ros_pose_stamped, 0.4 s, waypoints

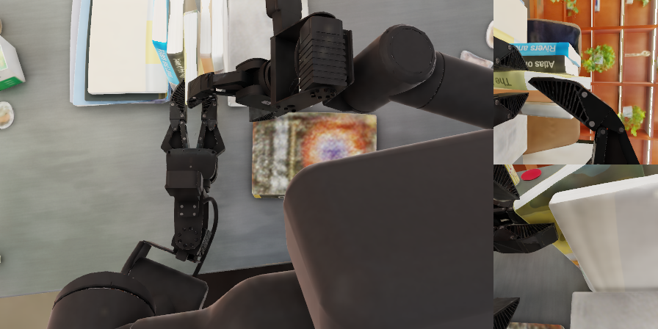R 308 115 151, 2 58 -82, -13 -81 -57, 108. L 350 149 161, 99 -12 -4, -12 -99 0, 28. Camera 97 94 893, 16 -2 -99, -12 -99 0
right_pose: {position: {x: 0.3079, y: 0.1152, z: 0.1515}, orientation: {x: -0.951, y: 0.067, z: 0.009, w: 0.303}}
right_gripper: {position: 0.1080}
left_pose: {position: {x: 0.3498, y: 0.1488, z: 0.1612}, orientation: {x: 0.719, y: -0.042, z: 0.693, w: 0.042}}
left_gripper: {position: 0.0277}

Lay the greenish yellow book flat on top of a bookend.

right_pose: {position: {x: 0.3067, y: 0.1123, z: 0.1463}, orientation: {x: -0.953, y: 0.072, z: 0.011, w: 0.293}}
left_pose: {position: {x: 0.3499, y: 0.1493, z: 0.1612}, orientation: {x: 0.719, y: -0.043, z: 0.692, w: 0.042}}
left_gripper: {position: 0.0146}
